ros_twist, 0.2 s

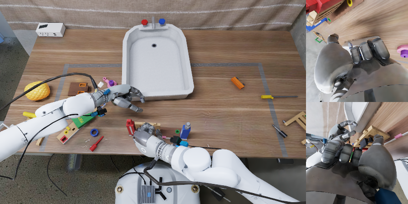R 417 32 108, 86 -6 -50, -9 -100 -3, 60, tips -56 -128 235, -53 -199 236, -20 -142 134, 1 -143 131, 21 -149 123. L 517 65 109, -35 -60 -72, 92 -10 -37, 42, tips -68 140 220, -68 192 221, -32 149 122, -11 150 120, 9 156 112. Camera 158 9 845, 46 1 -89, -1 -100 -1

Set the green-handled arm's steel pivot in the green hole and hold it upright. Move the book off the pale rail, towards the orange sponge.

right_twist: {linear: {x: -0.040, y: 0.004, z: 0.114}, angular: {x: 0.00, y: 0.00, z: 0.00}}
right_gripper: {position: 0.062}
right_thumb: {thumb_x: 0.000, thumb_y: 0.000, thumb_z: 0.000}
right_index: {index_x: 0.000, index_y: 0.000, index_z: 0.000}
right_middle: {middle_x: 0.000, middle_y: 0.000, middle_z: 0.000}
right_ring: {ring_x: 0.000, ring_y: 0.000, ring_z: 0.000}
right_little: {little_x: 0.000, little_y: 0.000, little_z: 0.000}
left_twist: {linear: {x: 0.000, y: 0.000, z: 0.000}, angular: {x: 0.00, y: 0.00, z: 0.00}}
left_gripper: {position: 0.044}
left_thumb: {thumb_x: 0.000, thumb_y: 0.000, thumb_z: 0.000}
left_index: {index_x: 0.000, index_y: 0.000, index_z: 0.000}
left_middle: {middle_x: 0.000, middle_y: 0.000, middle_z: 0.000}
left_ring: {ring_x: 0.000, ring_y: 0.000, ring_z: 0.000}
left_little: {little_x: 0.000, little_y: 0.000, little_z: 0.000}
